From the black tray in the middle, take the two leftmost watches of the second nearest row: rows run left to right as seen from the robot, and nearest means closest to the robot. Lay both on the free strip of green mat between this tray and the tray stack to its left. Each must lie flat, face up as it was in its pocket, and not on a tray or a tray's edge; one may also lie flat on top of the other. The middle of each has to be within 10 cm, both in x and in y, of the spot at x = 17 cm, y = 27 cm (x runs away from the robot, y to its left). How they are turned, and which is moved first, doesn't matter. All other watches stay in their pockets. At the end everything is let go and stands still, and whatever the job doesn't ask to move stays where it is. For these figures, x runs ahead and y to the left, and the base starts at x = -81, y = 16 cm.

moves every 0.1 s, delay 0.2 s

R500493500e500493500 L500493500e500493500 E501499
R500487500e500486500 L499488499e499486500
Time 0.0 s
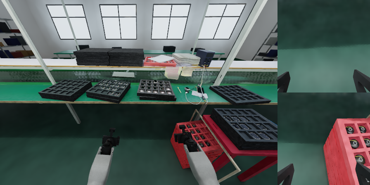C532 R591687368512561578599483499090e580657217 L440693365490564577599516500089e450658215 E500533

R500481500e501480500 L499482499e499480500
R501478500e501477500 L498479499e499477500
R500477500e501477500 L498479499e499477500
R500477500e501477501 L498479499e499477500
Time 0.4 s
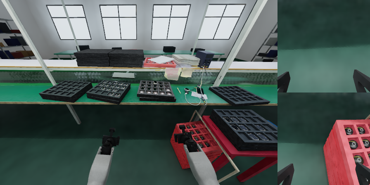C532 R591687368512561578599483499090e580658217 L440693365490563577599516500089e450658215 E500533

R500477500e501477500 L499478499e500477500
R500477500e501477500 L499478499e500477500
R500477500e501476500 L499478499e500477500
R500477500e500477500 L499477500e500477500
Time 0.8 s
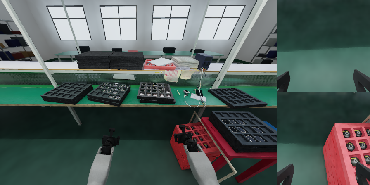C532 R591687368512561578599483499090e580658217 L440693365490563577599516500089e450658215 E500533

R500478500e500477500 L499477499e500477500
R500477500e500477500 L500478499e500477500
R500477500e501476500 L500478500e500476500
R500477500e501476500 L500477500e500476500
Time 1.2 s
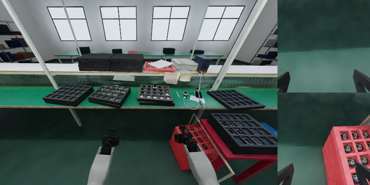C532 R591687368512561578599483499090e580658217 L440693365490563577599516500089e450658215 E500533

R500477500e500477501 L500478499e500477500
R500478500e500477500 L500477499e499477500
R500478501e500477501 L500478499e499477500
R501478500e501477500 L499477500e500477500
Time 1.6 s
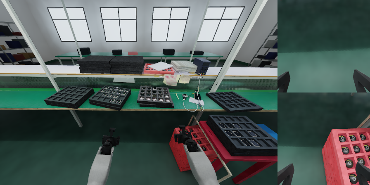C532 R591687368512561578599483499090e580658217 L440693365490564577599516500089e450658215 E500533

R500477500e501477500 L499477500e500477500
R500477500e500477500 L500477500e500477500
R500477500e500477501 L500478499e500477500
R500478500e500477500 L500477499e500477500
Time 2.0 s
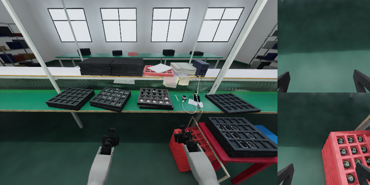C532 R591687368512561578599483499090e580658217 L440693365490564577599516500089e450658215 E500533

R500477500e501477500 L499477499e500477500
R501477500e501476500 L499477500e500476500
R500477500e500476500 L500477500e500476500
R500477500e500477500 L500477500e500477500
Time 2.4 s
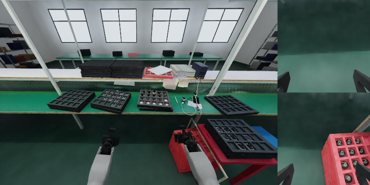C532 R591687368512561578599483499090e580658217 L440693365490563577599516500089e450658215 E500533

R500478500e500477501 L499478499e500477500
R500478500e501477500 L500478499e500477499
R501477500e501477501 L500478499e500477500
R500478500e500477501 L499477500e500477500
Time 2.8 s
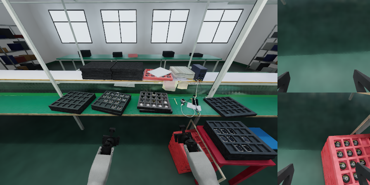C532 R591687368512561578599483499090e580658217 L440693365490563577599516500089e450658215 E500533

R500478500e500477500 L499477500e500477500
R500477500e500477500 L500477500e500477500
R500477500e500477500 L500478499e499477500
R501478500e500476500 L500478499e500477500
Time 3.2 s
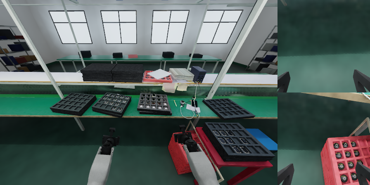C532 R591687368512561578599483499090e580658217 L440693365490563577599516500089e450658215 E500533

R501477500e501476500 L499478499e500476500
R501477500e501476500 L500477500e500477500
R501478500e501477500 L500477500e499477500
R500478500e500477500 L500478500e500477500
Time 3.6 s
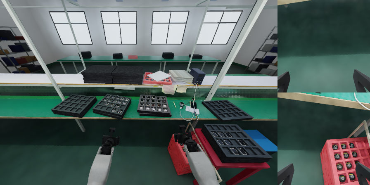C532 R591687368512561578599483499090e580658217 L440693365490563577599516500089e450658215 E500533

R500478500e500477500 L499478499e500477500
R500478500e500477500 L499477499e500477500
R500477500e500477500 L499478499e500477500
R500477500e500477500 L500478500e500477500
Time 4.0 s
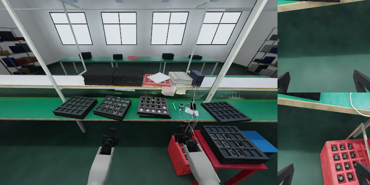C532 R591687368512561578599483499090e580658217 L440693365490563577599516500089e450658215 E500533

R500477501e500477500 L500478500e500477500
R500477500e500477500 L500477500e500477500
R500477500e501476500 L500478499e500477499
R500477500e501476500 L499477499e500476499
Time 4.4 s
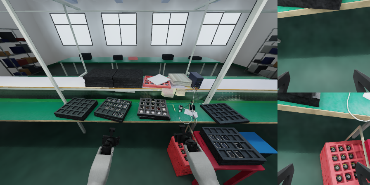C532 R591687368512561578599483499090e580658217 L440693365490563577599516500089e450658215 E500533

R500477500e500477501 L499477499e499476500
R501477500e500477501 L500477500e500477500
R500477500e500477501 L500478500e500477500
R500477500e500477500 L500478499e500477500
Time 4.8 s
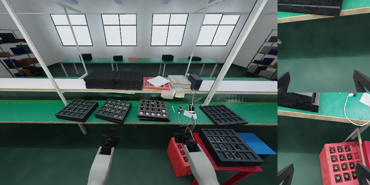C532 R591687368512561578599483499090e580658217 L440693365490563577599516500089e450658215 E500533

R500477500e500477500 L499478499e499477500
R500477500e500477500 L499478499e500477500
R500477501e500477501 L499477500e500477500
R500477500e500477500 L500477500e500477500
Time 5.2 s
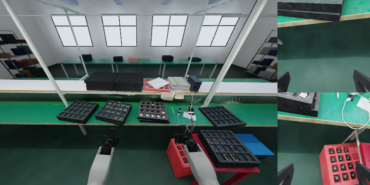C532 R591687368512561578599483499090e580658217 L440693365490563577599516500089e450658215 E500533

R500477500e500477500 L500477500e500477500
R500477500e500477500 L500478499e500477500
R500477500e500476500 L500478499e500476499
R500483500e500482500 L499483500e500482500
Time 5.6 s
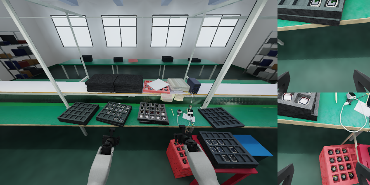C532 R591687368512561578599483499090e580658217 L440693365490563577599516500089e450658215 E500533

R500490501e501490500 L499490500e500490500
R500496500e500496500 L500496499e500496500
R500497500e500497500 L500499499e500497499
R500498500e500498500 Le500498500
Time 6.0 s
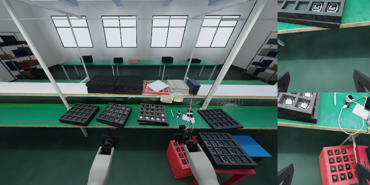C532 R591687368512561578599483499090e579658217 L440693365490563577599516500089e449658215 E500533

Re500498500 Le499498500
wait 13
L500498500 B504503501
L500498500 B508507501
B511510500
L500498501 B514512500
L500498501 B515513500
L500498501 B515513500
B515514500
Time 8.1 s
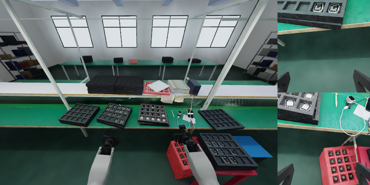C532 R591687368512561578599483499090e580658217 L440693365490564576599516500089e450658214 E500533

B515514500
B516514500
B516514500
L500498500 B516513500
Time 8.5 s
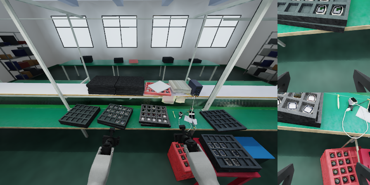C532 R591687368512561578599483499090e580658217 L440693365490564576599516500089e450658214 E500533

B516513500
L500498500 B515513500
B515514500
B515514500
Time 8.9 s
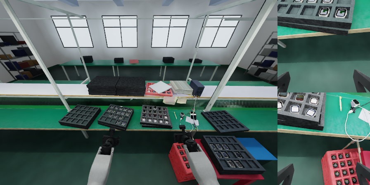C532 R591687368512561578599483499090e580658217 L440693365490564576599516500089e450658214 E500533

B515514500
B515514500
B516514500
B516514500
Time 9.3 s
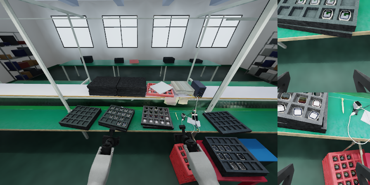C532 R591687368512561578599483499090e580658217 L440693365490564576599516500089e450658214 E500533

B516513500
B516513500
B515513500
B515514500
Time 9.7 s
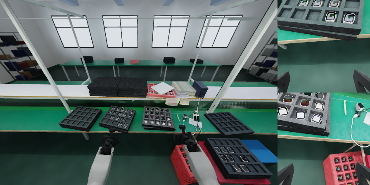C532 R591687368512561578599483499090e580658217 L440693365490564576599516500089e450658214 E500533

B515514500
B515514500
B515514500
B515514500
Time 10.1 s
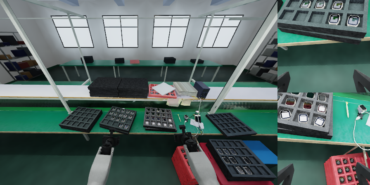C532 R591687368512561578599483499090e580658217 L440693365490564576599516500089e450658214 E500533

B515513500
B516513500
B516513500
B516514500
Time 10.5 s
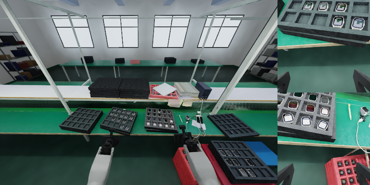C532 R591687368512561578599483499090e580658217 L440693365490564576599516500089e450658214 E500533

B516514500
B515514500
B515514500
B515514500
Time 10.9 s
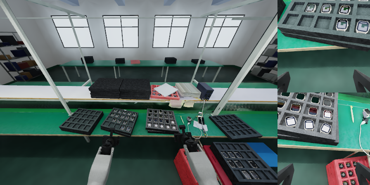C532 R591687368512561578599483499090e580658217 L440693365490564576599516500089e450658214 E500533

B515513500
B515513500
B515513500
B516514500
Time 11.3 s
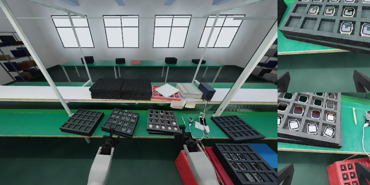C532 R591687368512561578599483499090e580658217 L440693365490564576599516500089e450658214 E500533

B516514500
B516514500
B516514500
B515514500
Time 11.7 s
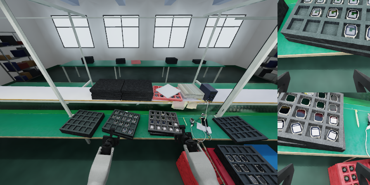C532 R591687368512561578599483499090e580658217 L440693365490564576599516500089e450658214 E500533

B515514500
B515513500
B515513500
B515513500
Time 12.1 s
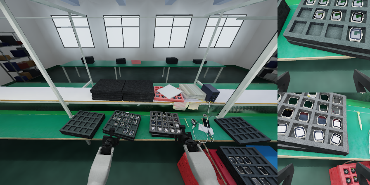C532 R591687368512561578599483499090e580658217 L440693365490564576599516500089e450658214 E500533

B515514500
B516514500
B516514500
B516514500
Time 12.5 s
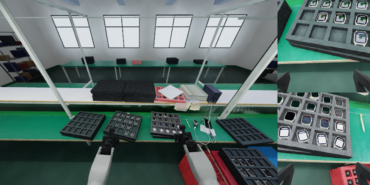C532 R591687368512561578599483499090e580658217 L440693365490564576599516500089e450658214 E500533

B516514500
B515514500
B515513500
B515513500
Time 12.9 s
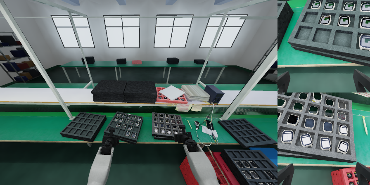C532 R591687368512561578599483499090e580658217 L440693365490564576599516500089e450658214 E500533

B515513500
B515513500
B515514500
B516514500
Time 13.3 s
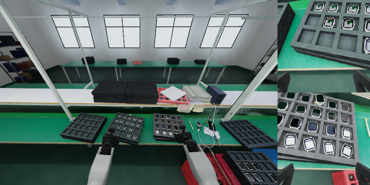C532 R591687368512561578599483499090e580658217 L440693365490564576599516500089e450658214 E500533

B516514500
B516514500
B516514500
B515514500
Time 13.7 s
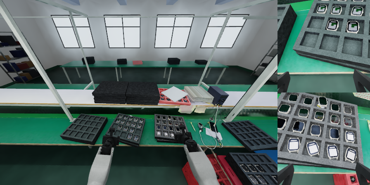C532 R591687368512561578599483499090e580658217 L440693365490564576599516500089e450658214 E500533

B515513500
B515513500
B515513500
B515514500
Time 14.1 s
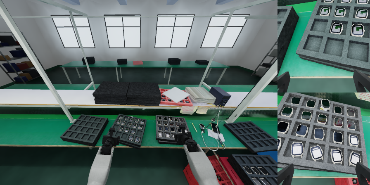C532 R591687368512561578599483499090e580658217 L440693365490564576599516500089e450658214 E500533

B515514500
B516514500
R500498501 B516514500
B516513500
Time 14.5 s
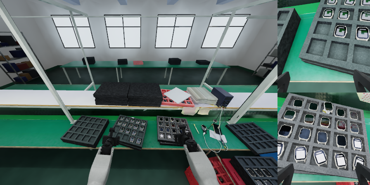C532 R591687368512561578599483499090e580658217 L440693365490564576599516500089e450658214 E500533

B516513500
B515513500
B515514500
B515514500
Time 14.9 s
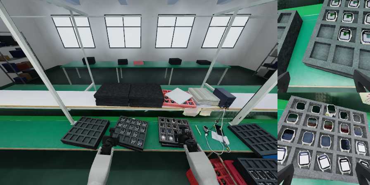C532 R591687368512561578599483499090e580658217 L440693365490564576599516500089e450658214 E500533

B515514500
B515514500
B516514500
B516514500
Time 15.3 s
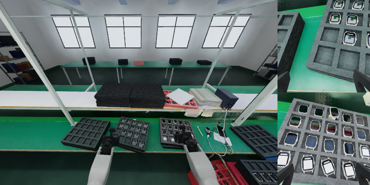C532 R591687368512561578599483499090e580658217 L440693365490564576599516500089e450658214 E500533

B516514500
B516513500
B515513500
B515513500
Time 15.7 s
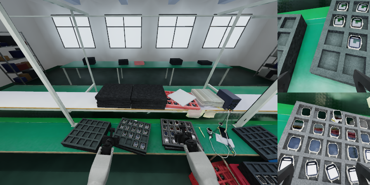C532 R591687368512561578599483499090e580658217 L440693365490564576599516500089e450658214 E500533

B515514500
B515514500
B515514500
B515514500
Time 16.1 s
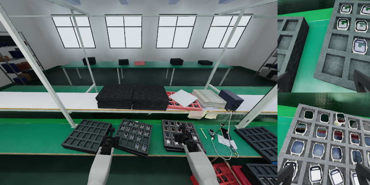C532 R591687368512561578599483499090e580658217 L440693365490564576599516500089e450658214 E500533

B515513500
B516513500
B516513500
B512510500
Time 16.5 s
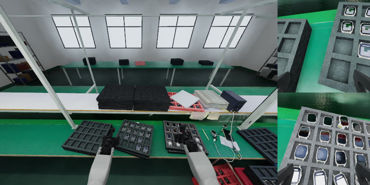C532 R591687368512561578599483499090e580658216 L440693365490564576599516500089e450658214 E500533

B508507500
B504505500
hold
hold
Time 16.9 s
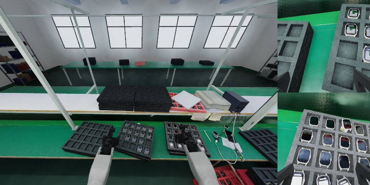C532 R591687368512561578599483499090e580658216 L440693365490564576599516500089e450658214 E500533

hold
hold
R496507505494501505460
R492516510489501511460
R489517516487502513468
